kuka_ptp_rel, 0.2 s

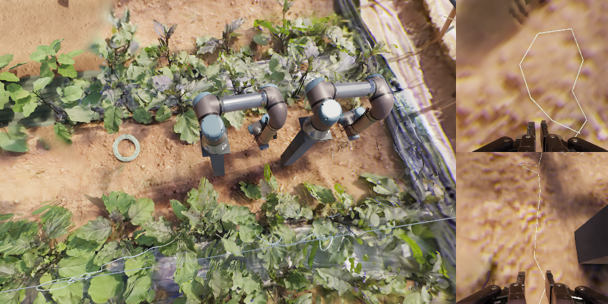R joints -169 17 81 -209 -100 -170, -190 207 254, 10 37 -92, 99 -1 11, 27. L joints 186 15 75 -185 -90 139, -187 818 223, 0 8 -100, 67 74 6, 9. Camera 475 -292 2102, -30 4 -95, 14 99 0

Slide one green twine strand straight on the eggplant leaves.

R: GRIP(26.0)
L: PTP_REL {A1 0.46, A2 0.30, A3 -0.05, A4 0.00, A5 -0.10, A6 14.24}
L: GRIP(9.2)
